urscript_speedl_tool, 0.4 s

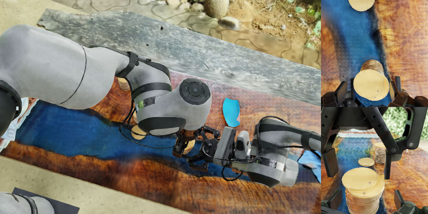R 82 948 301, -87 31 38, 39 0 92, 89. L 78 904 291, 1 100 0, 44 0 90, 74. Camera 978, 0 91 42, 100 0 0

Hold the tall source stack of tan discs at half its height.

speedl(in_tool([0.000, -0.001, 0.001, 0.00, 0.00, 0.00]), a=5) # right
rq_move(0) # right
speedl(in_tool([0.003, -0.001, -0.001, 0.01, 0.01, 0.00]), a=5) # left
rq_move(44) # left
